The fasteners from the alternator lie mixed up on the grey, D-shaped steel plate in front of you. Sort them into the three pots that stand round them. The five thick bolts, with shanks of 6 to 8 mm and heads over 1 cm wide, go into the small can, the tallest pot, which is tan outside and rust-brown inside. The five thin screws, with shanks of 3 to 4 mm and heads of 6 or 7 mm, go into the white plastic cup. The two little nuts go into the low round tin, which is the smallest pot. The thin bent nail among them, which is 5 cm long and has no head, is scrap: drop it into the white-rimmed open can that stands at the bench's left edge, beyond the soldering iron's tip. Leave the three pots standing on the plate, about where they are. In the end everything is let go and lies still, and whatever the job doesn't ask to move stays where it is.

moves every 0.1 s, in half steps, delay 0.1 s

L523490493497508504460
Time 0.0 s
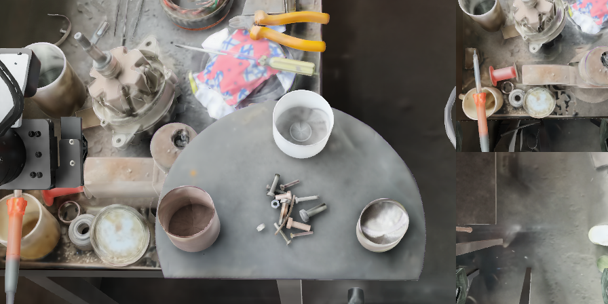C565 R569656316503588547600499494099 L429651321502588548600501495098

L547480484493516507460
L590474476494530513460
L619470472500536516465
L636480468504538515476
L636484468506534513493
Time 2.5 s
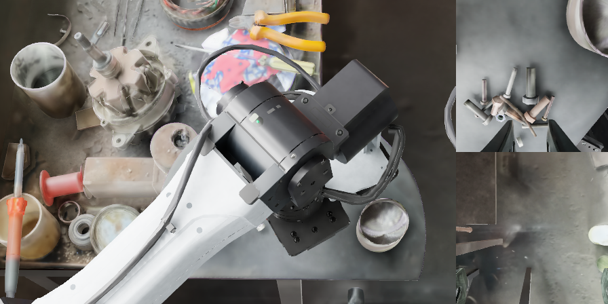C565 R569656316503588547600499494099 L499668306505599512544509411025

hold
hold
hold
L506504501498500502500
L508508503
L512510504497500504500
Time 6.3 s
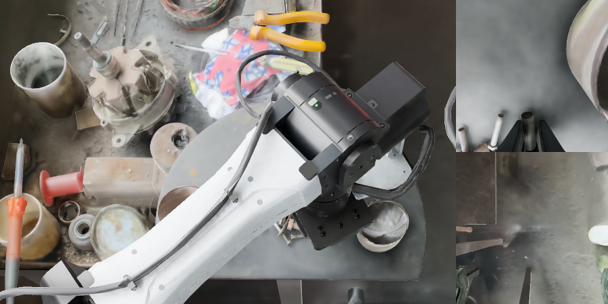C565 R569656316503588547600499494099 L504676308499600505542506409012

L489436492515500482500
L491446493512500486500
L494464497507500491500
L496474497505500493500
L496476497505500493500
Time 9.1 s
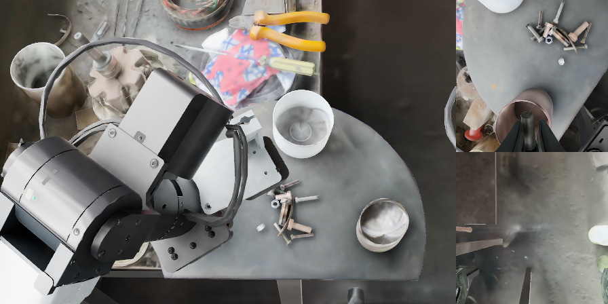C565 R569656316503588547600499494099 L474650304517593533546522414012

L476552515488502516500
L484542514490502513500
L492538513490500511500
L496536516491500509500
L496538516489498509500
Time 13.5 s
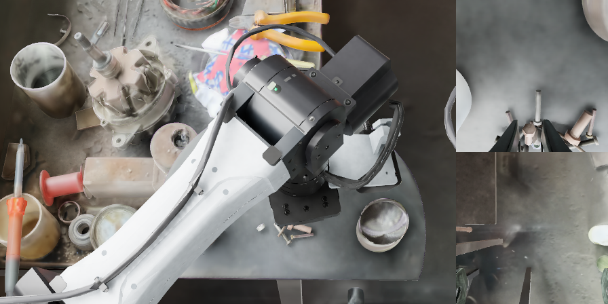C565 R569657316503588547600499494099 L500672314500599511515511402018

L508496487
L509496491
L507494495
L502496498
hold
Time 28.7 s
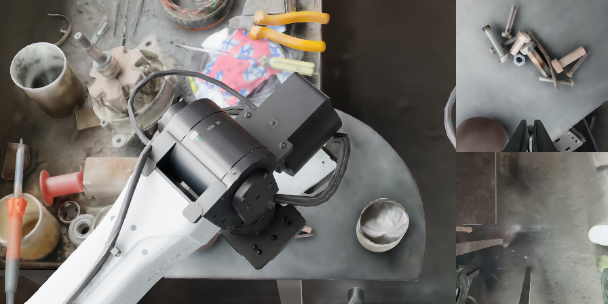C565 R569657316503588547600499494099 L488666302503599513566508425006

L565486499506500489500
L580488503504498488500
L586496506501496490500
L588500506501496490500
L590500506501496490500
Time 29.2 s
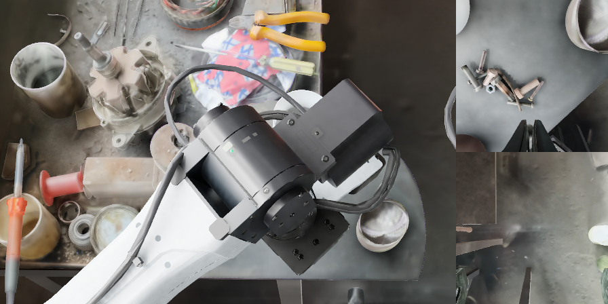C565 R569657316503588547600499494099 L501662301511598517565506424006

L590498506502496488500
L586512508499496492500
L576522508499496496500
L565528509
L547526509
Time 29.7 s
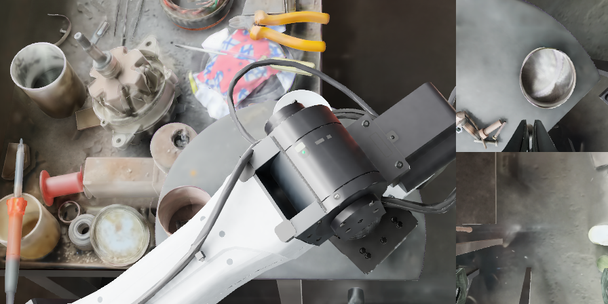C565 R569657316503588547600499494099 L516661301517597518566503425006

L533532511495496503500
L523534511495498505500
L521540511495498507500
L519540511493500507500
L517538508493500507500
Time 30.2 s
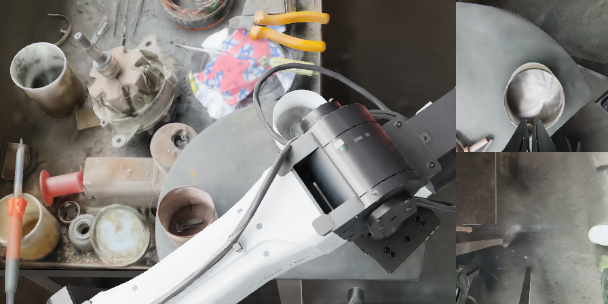C565 R569657316503588547600499494099 L519664302514598517567503425006

L517538508493500507500
L515536508493500505500
L513536508493500505500
L511532506493500505514
L511532506493500505506
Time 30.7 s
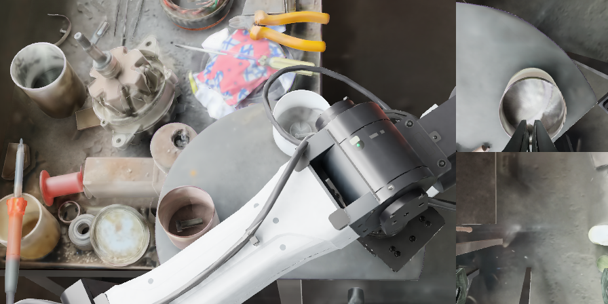C565 R569657316503588547600499494099 L520667302512598516567503425011

L511530506493500505500
L509528505495500503500
L509526505495500503500
L508526503495500503500
L506526501495500505500
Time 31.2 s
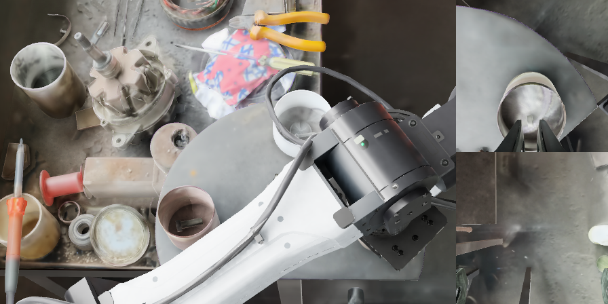C565 R569657316503588547600499494099 L521668303512598515567504425013

L504520501495500503500
L502512500
hold
hold
hold
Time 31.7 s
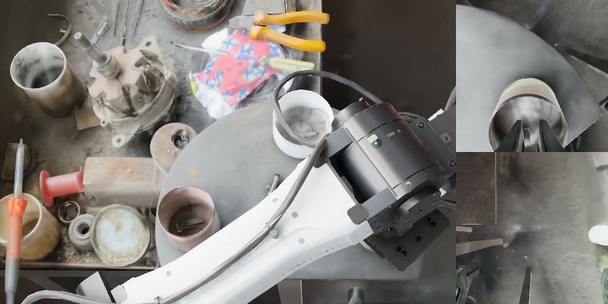C565 R569657316503588547600499494099 L521671303510599514566504425013

hold
L498488500503496496500
L498478500505490493500
L494450499508482485500
L490424497513476476500
L464402509520470470500
L438384524524468469500
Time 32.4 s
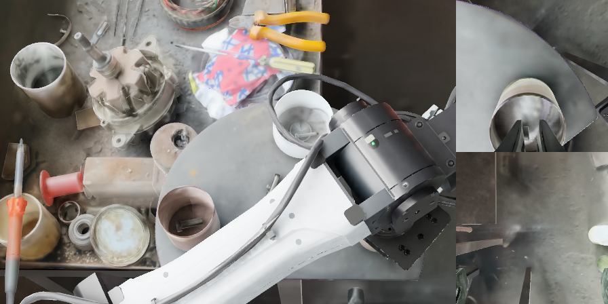C565 R569657316503588547600499494099 L521667302514598516573501432013

L405424545519468482506
L380478566510466501506
L384524569498466514500
L401540561494470517500
L425534548499476508500
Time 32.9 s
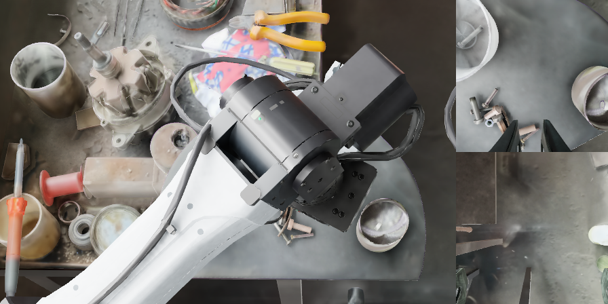C565 R569657316503588547600499494099 L501664313510597521587501451018

L440528538504476501500
L453516522506480497500
L462504513509482495500
L473494508509486495500
L479492505508488497500
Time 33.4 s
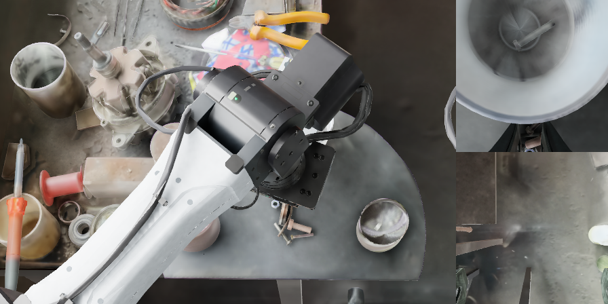C565 R569657316503588547600499494099 L495673318507598521592501462018

L481486505508492497500
L483482504508494499500
L483478504508496499500
L485478504508496499500
L485478504508496497500
L485478504508496497500
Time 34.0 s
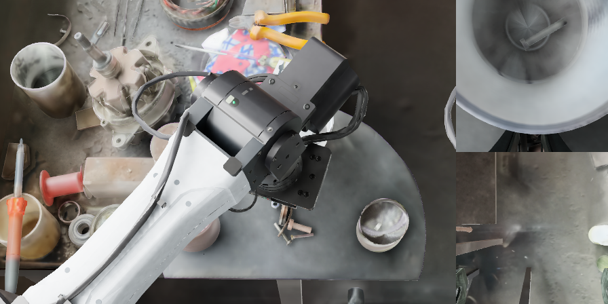C565 R569657316503588547600499494099 L494674318507597522593502463018

L488480502506496499500
L492488503
L496496501
hold
hold
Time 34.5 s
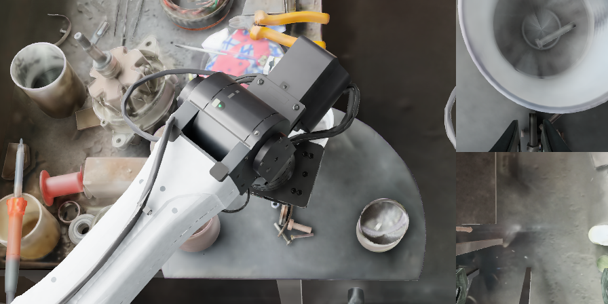C565 R569657316503588547600499494099 L492672318507597525594502465018

hold
L500504502496500501500
L502508502489502505500
L505514507487502506500
L513522510485504506500
L515534506485504506500
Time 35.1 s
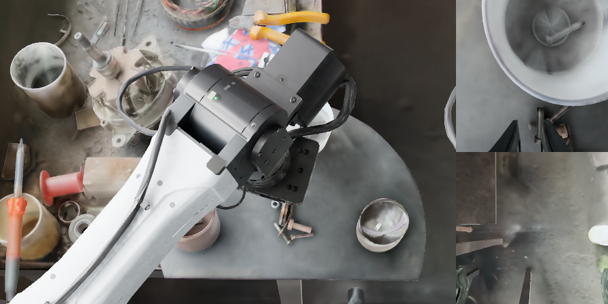C565 R569657316503588547600499494099 L491671319504598522594504466018

L516534504487504504500
L514526502490506503500
L514524502492506503500
L514524504492504503500
L514526504492504503500
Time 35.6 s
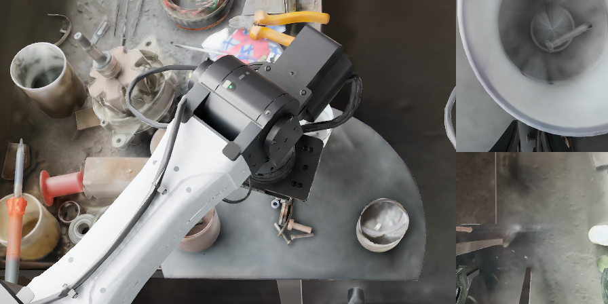C565 R569657316503588547600499494099 L492673319502598519594504466018

L514526504490504503500
L514528504489504505500
L512530504489504505500
L512528502489504505500
L512526502492504503500
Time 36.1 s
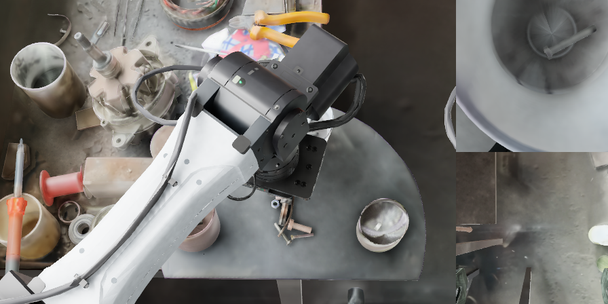C565 R569657316503588547600499494099 L492675320501599517594505466018

L512530504489504505500
L512534504489504505500
L514536504489504505500
L500500500500500500500
hold
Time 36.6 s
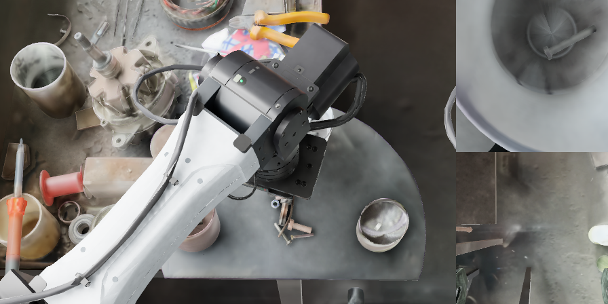C565 R569657316503588547600499494099 L492675320501599517594505466018

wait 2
L500502500500500500495
L500502500500500500495
L500502500500500500494
L500502500500500500495
L500502500500500500495
L500502500500500500495
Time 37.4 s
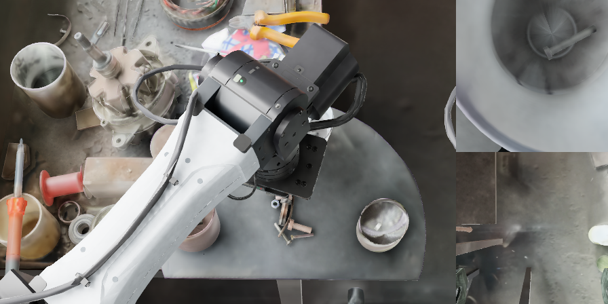C565 R569657316503588547600499494099 L492675320501599517594505466006

L500502500500500500495
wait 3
L498490498502500498507
L497478495505500495500
L493456493512500489500
L489438488516500486500
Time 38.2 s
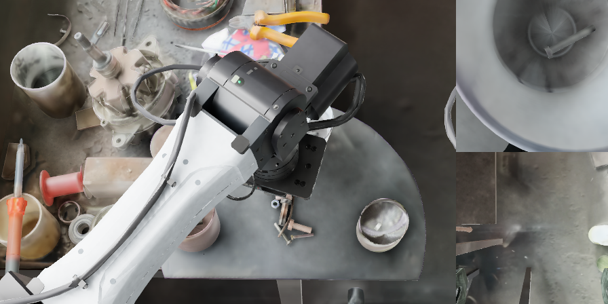C565 R569657316503588547600499494099 L492673319502598519594504467005

L493450491514500490500
L499472496507502495500
L504490501
L504494501
L504494501
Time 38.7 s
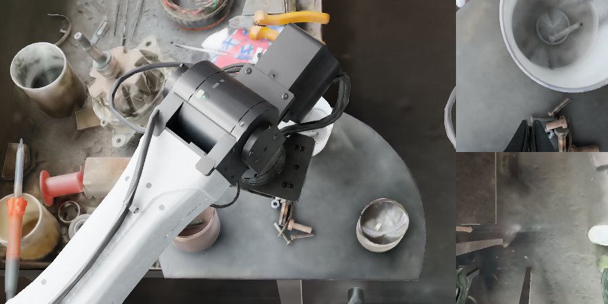C565 R569657316503588547600499494099 L490667318507597524594502467005

L504494503
L504494503
L504498501
L504504501
L502506500
L504506501
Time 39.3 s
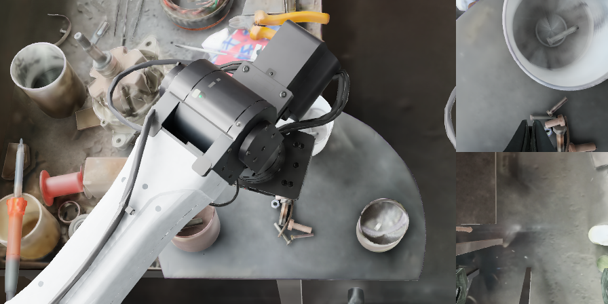C565 R569657316503588547600499494099 L490666318507597525594501467005

L502506500
L502504500
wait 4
L499478496505504495500
L497458492511510493500
L479424479522516487500
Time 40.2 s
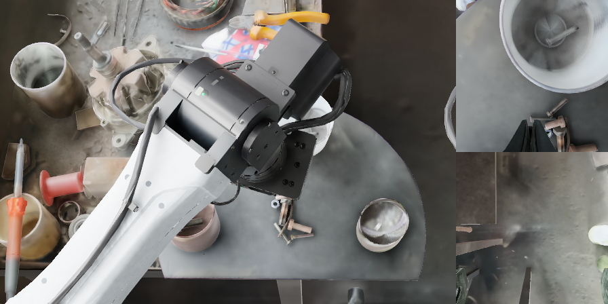C565 R569657316503588547600499494099 L491665319508597525594502465005

L459396464531522482500
L438398453535524479500
L424420451535524481500
L427456456528522488500
L442504466523522493500
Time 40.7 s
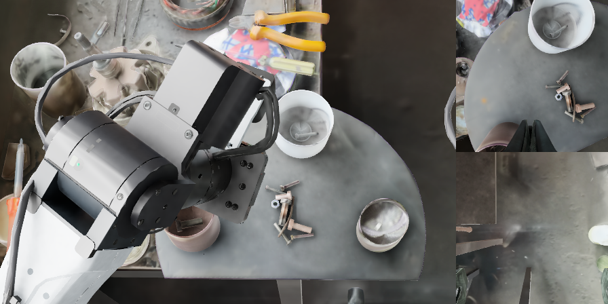C565 R569657316503588547600499494099 L479649311522587544589500454005

L457532474519522495500
L465546475514522498500
L478532481510518497500
L490528486510516497500
L495528491510514497500
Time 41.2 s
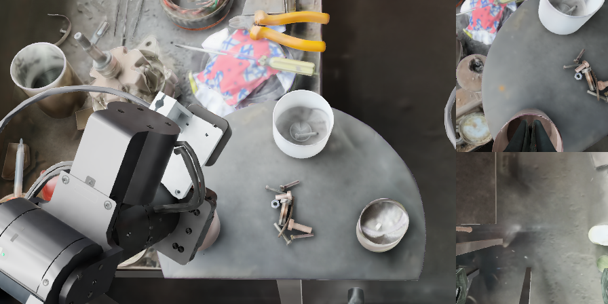C565 R569657316503588547600499494099 L472654308529581551584504446005

L495530491508514499500
L493524491508512499500
L495522493508510499500
L497520492506510497500
L497520494506510497500
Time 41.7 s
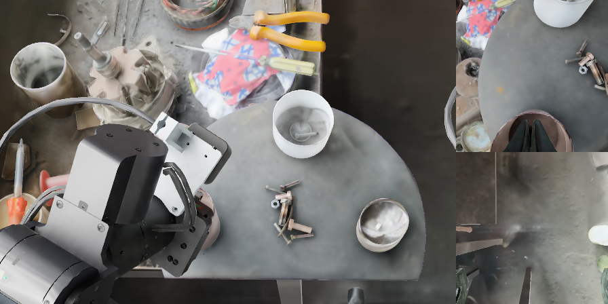C565 R569657316503588547600499494099 L471659308532579553580508440005

L497520494506510497500
L499514494506508499514
L499508494504506499505
L501506496
L501506496
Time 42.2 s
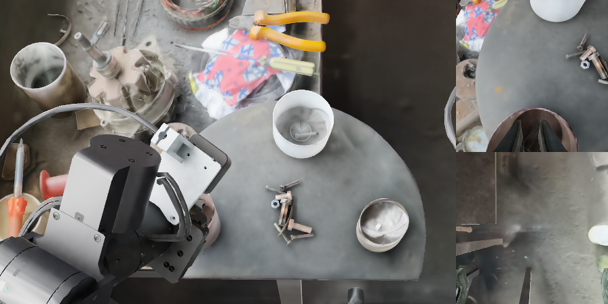C565 R569657316503588547600499494099 L471661308533578553577510437010

L501506494
L501504494
L499502496
hold
hold
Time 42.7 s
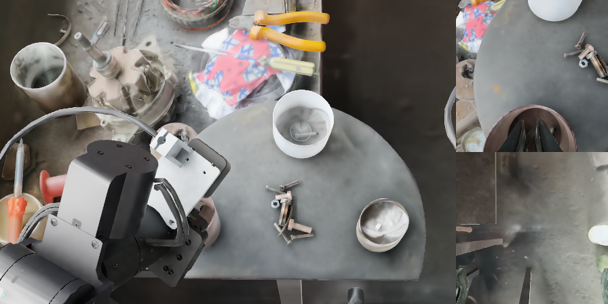C565 R569657316503588547600499494099 L471661307534577554577509437010

hold
hold
hold
L498490498501510510500
L497482495503522521500
L514462500501542538500
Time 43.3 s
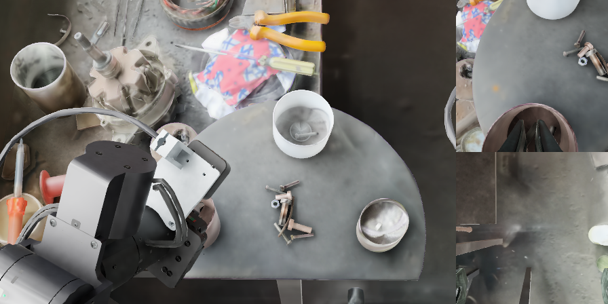C565 R569657316503588547600499494099 L470661306534579552574511434010

L533446511501556553500
L566460533494570562500
L588486546487576567500
L582528550483580566507
L565558541482582560507
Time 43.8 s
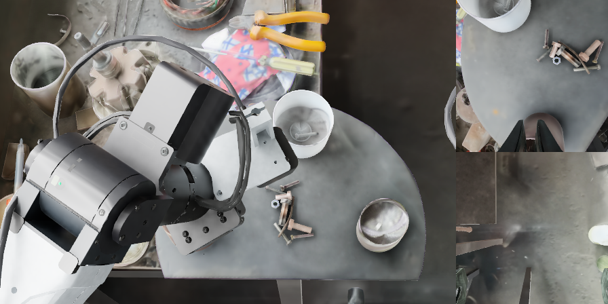C565 R569657316503588547600499494099 L484657312519594527533520408013

L537562525485586550505
L522554515488590541500
L513540508492582531500
L510530503492574525500
L508520501494554517500
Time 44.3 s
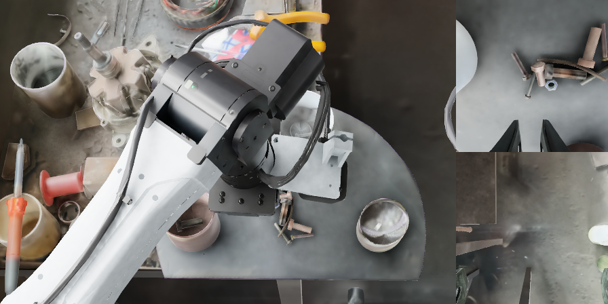C565 R569657316503588547600499494099 L489669316504599512481512403017

L508514501494538513500
L506508501497522510500
L506504501499514506500
L506502501499508506500
L504502499499506506500
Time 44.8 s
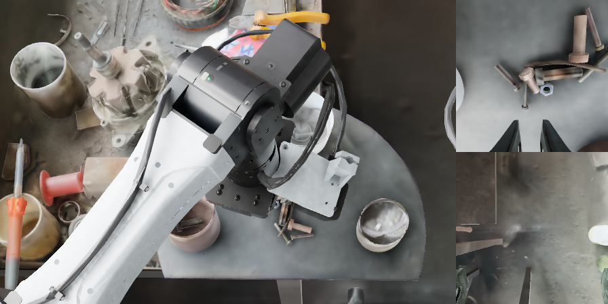C565 R569657316503588547600499494099 L489671316502600510466510406017

L504502499499504504500
L506502499
L504502501
L504500501
hold
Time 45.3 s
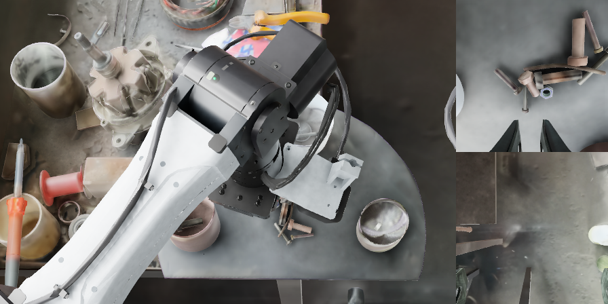C565 R569657316503588547600499494099 L490671316500600509464509407017

hold
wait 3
L500506500498498502500
L502512502
L503516505495498503500
L503518505495498503500
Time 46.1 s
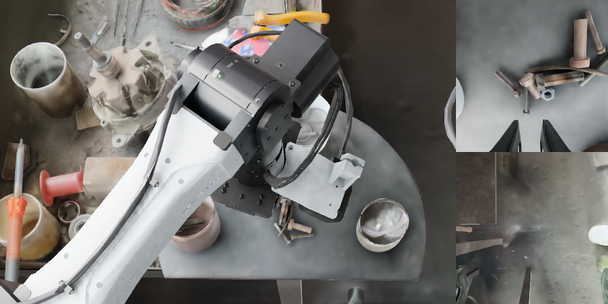C565 R569657316503588547600499494099 L490673316499600508464507407017

L503518505
L503516505496498501500
L502516502495498503500
L502518502495498503500
L502516502
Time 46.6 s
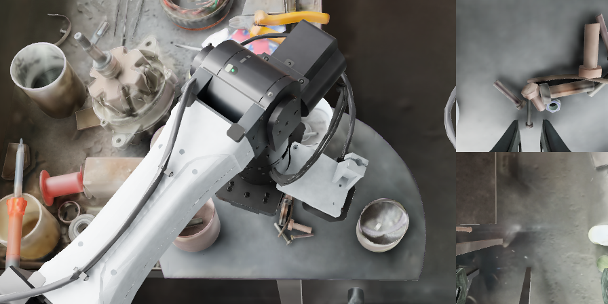C565 R569657316503588547600499494099 L491675317497600505464504407017

L500512502496498501500
L500500500500500500500
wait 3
L500500502500500500495
L500500500500500500495
L502500500500500500494
L500500500500500500495
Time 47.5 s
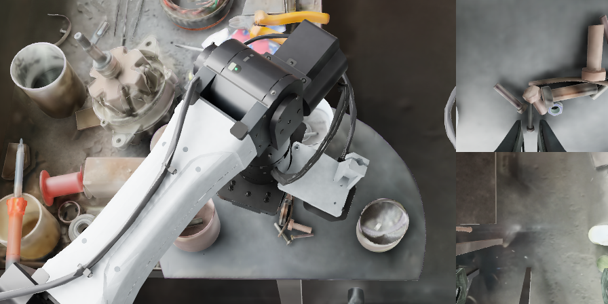C565 R569657316503588547600499494099 L491675317497600506464504407011

L500500500500500500495
L500500500500500500495
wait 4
L498488498503500496507
L496476497507500495500
L493456493514500490500
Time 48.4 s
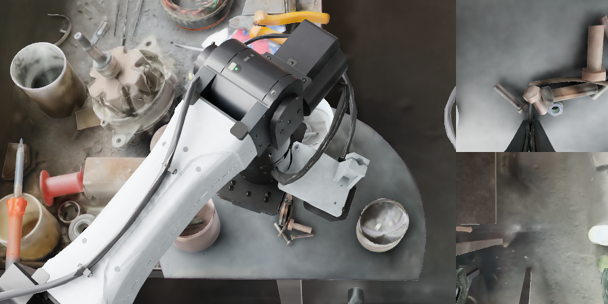C565 R569657316503588547600499494099 L491675317497600506464504407004

L489436488518500484500
L488438486518500486500
L491450489514500488500
L493472493507500493500
L495484493
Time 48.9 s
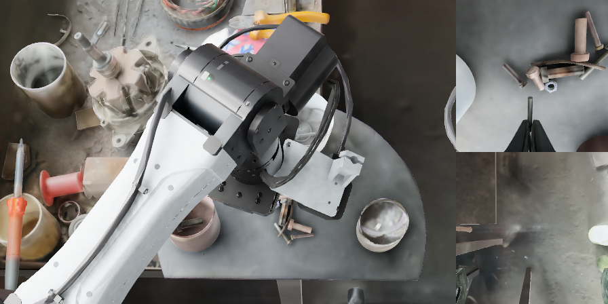C565 R569657316503588547600499494099 L490669316502599512464512407004

L495484493
L495484493
L495486493
L497486495
L498492498
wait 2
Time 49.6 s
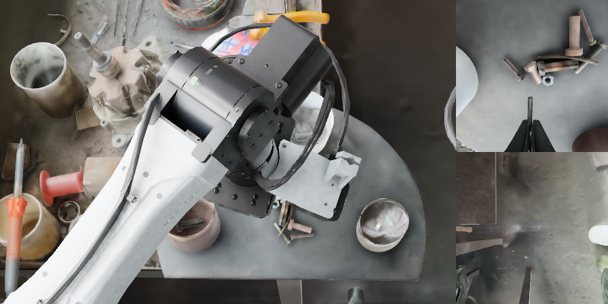C565 R569657316503588547600499494099 L490667316503599514464514408004

hold
L503482505507504495500
L507464511513508492500
L517440535522516489500
L529426556528520486500
L536446574525522491500
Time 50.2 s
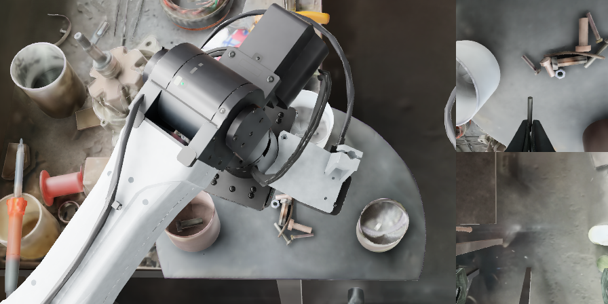C565 R569657316503588547600499494099 L492655319513596526460529413004

L539486584516520502500
L536516578507516507500
L530544559498516514500
L521554541494516515500
L518560533492514517500
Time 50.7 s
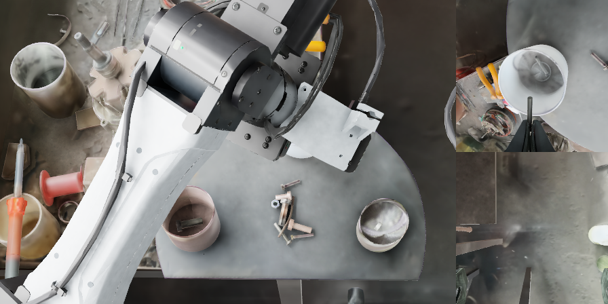C565 R569657316503588547600499494099 L499653330517593531450535421004

L514554528492510515500
L511550524492510513500
L510546517492510513500
L508544515492510511500
L508546515492508511500
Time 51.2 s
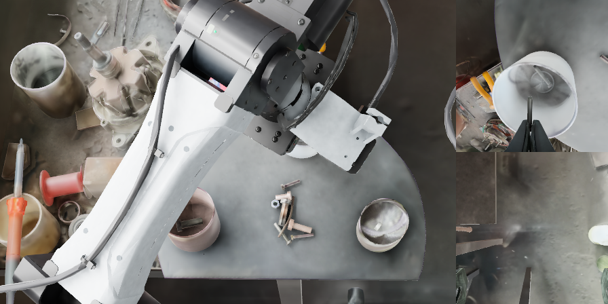C565 R569657316503588547600499494099 L501659332513595527442530424004

L509544511492508511500
L509548511490508513500
L509552511490508513500
L509552511490508513500
L505542509490506511514
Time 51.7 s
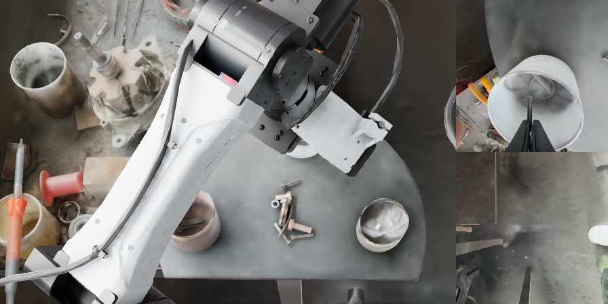C565 R569657316503588547600499494099 L502661333512596526437527427004

L503540508491502509506
L505538509493500509500
L505534507493500507500
L503532508493500507500
L503532508493500507500
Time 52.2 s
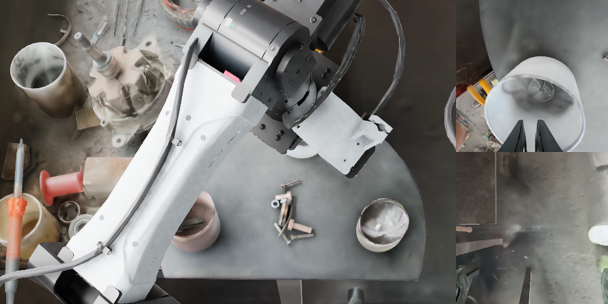C565 R569657316503588547600499494099 L502663333511596524436525427010

L503528506495500505500
L502518502
L498508502
hold
hold
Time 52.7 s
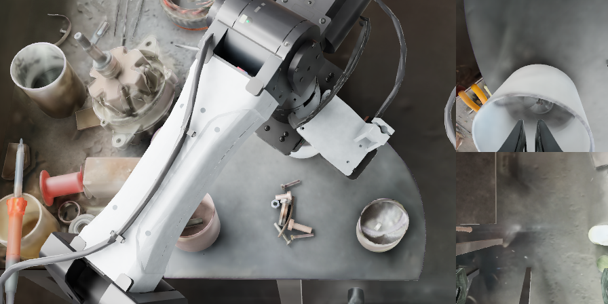C565 R569657316503588547600499494099 L502667334508597521435521427010

hold
hold
hold
L500496500
L500496500
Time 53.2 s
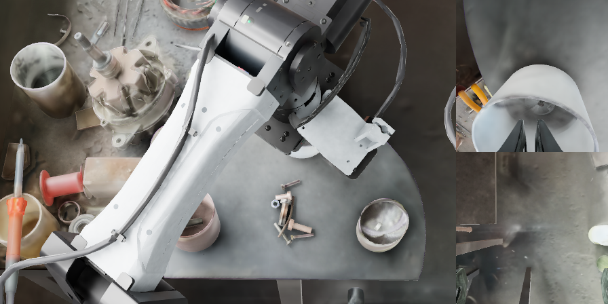C565 R569657316503588547600499494099 L502667334508597522436521426010

L500486498503496496500
L499476496505492495500
L497450492510484487500
L496424487515478478500
L492404455518474474500
L489396420516472472500
L488440383503472480506
L486494369485470490506
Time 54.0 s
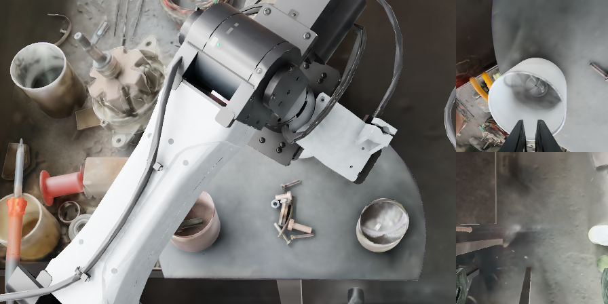C565 R569657316503588547600499494099 L501654323515594530447533422012

L489544387476468501500
L494566410471466508500
L496566439475464509500
L498556459479464509500
L497538475485468506500
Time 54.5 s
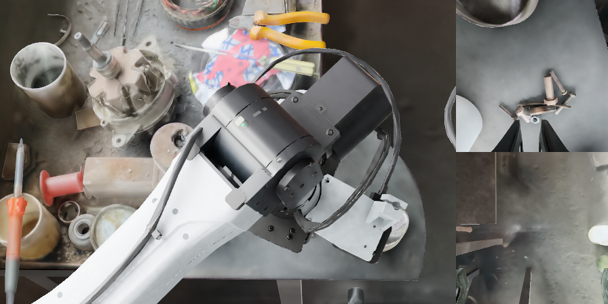C565 R569657316503588547600499494099 L499668306503599514460514410015

L500530486487472504500
L501526490489480505500
L505524493489486505500
L505520493492490503500
L505514493494492501500
